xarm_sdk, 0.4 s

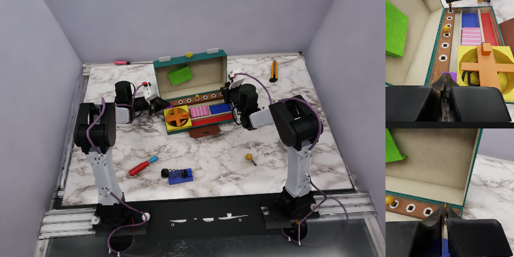R 515 -117 74, 91 39 -16, 40 -92 0, 3. L 458 135 61, 26 -96 -15, -97 -25 -8, 0. Camera -127 40 890, 48 -1 -88, -5 -100 -2
right.set_servo_cartesian([515.2, -116.9, 74.2, -179.8, -80.6, 23.2])
right.set_gripper_position(31)
left.set_servo_cartesian([458.0, 135.5, 60.5, -151.1, -80.3, -104.3])
left.set_gripper_position(0)

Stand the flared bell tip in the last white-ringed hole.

right.set_servo_cartesian([514.8, -116.4, 92.4, -179.5, -80.8, 23.1])
right.set_gripper_position(0)
left.set_servo_cartesian([453.0, 136.0, 46.7, -177.6, -79.9, -77.2])
